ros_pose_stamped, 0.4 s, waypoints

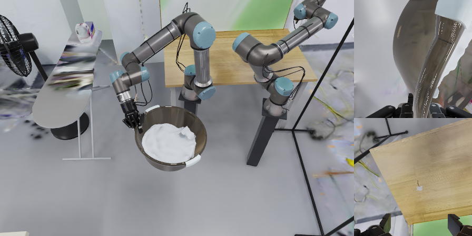R 377 -346 1148, 51 -1 -86, -2 100 -3, 87. L -583 452 961, -51 -49 -71, 9 -85 52, 19. Camera -1302 52 2027, 62 17 -77, 25 -97 0
right_pose: {position: {x: 0.3772, y: -0.3462, z: 1.1475}, orientation: {x: -0.013, y: 0.965, z: -0.010, w: 0.262}}
right_gripper: {position: 0.0872}
left_pose: {position: {x: -0.5834, y: 0.4521, z: 0.9608}, orientation: {x: 0.923, y: -0.032, z: -0.268, w: 0.273}}
left_gripper: {position: 0.0187}

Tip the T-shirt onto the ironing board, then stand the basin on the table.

left_pose: {position: {x: -0.5848, y: 0.4689, z: 0.9645}, orientation: {x: 0.925, y: -0.037, z: -0.272, w: 0.264}}
left_gripper: {position: 0.0002}
